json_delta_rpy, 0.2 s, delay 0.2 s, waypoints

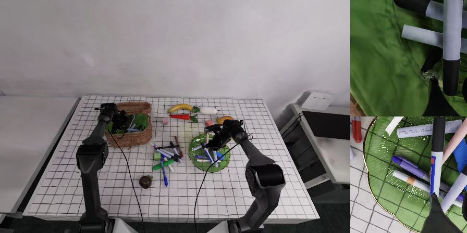R 354 -218 103, 0 15 -99, 39 -91 -14, 29. L 512 314 67, 21 -3 -98, -94 27 -21, 30. Camera -65 10 894, 63 -2 -78, 1 -100 3

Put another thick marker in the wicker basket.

{"right": {"position": {"x": 0.0, "y": 5.6, "z": -47.9}, "rotation": {"roll": 0.4, "pitch": -0.6, "yaw": 0.2}}, "left": {"position": {"x": -4.9, "y": -15.1, "z": 40.0}, "rotation": {"roll": 0.0, "pitch": 0.1, "yaw": 0.7}}}
